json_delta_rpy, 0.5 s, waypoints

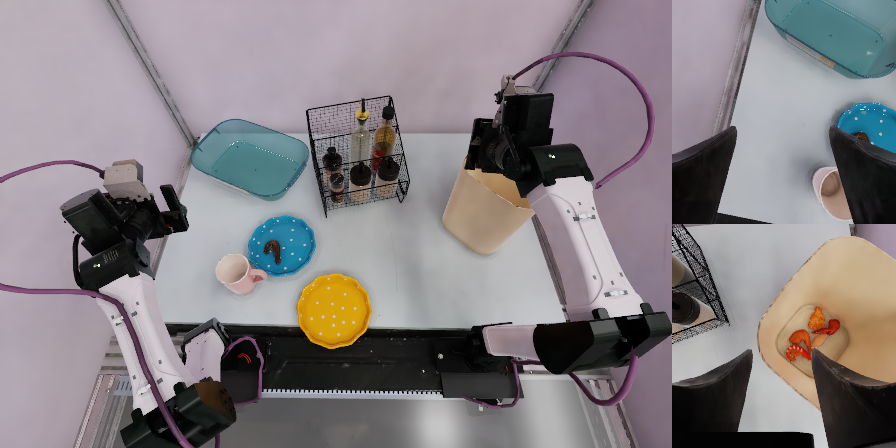R 365 -297 314, 81 -14 -58, -14 -99 3, 54. L 255 408 274, 89 14 -43, 16 -99 0, 85. Camera -124 8 849, 51 3 -86, 1 -100 -3

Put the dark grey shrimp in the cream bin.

{"right": {"position": {"x": -31.0, "y": 188.6, "z": -64.6}, "rotation": {"roll": -1.4, "pitch": 4.6, "yaw": 22.3}, "grip": 0.79}}
